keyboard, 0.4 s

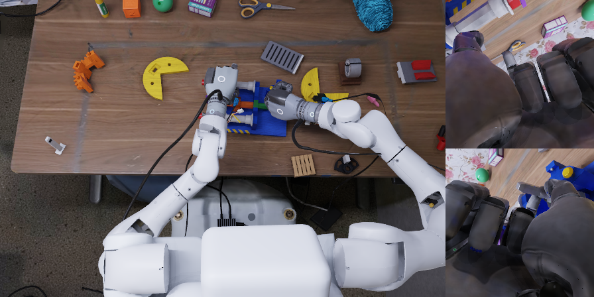R 177 1178 547, 5 49 87, 100 5 -8, 12, tips -53 -158 226, -52 -176 226, -25 -142 130, -7 -151 124, 12 -154 121. L 35 1152 568, 6 90 42, -19 -41 89, 34, tips -55 143 227, -55 187 228, -20 146 129, -1 148 123, 18 153 118. Camera 1279, 0 96 29, 100 0 0

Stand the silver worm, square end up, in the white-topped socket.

R> f8 x12 L> z3
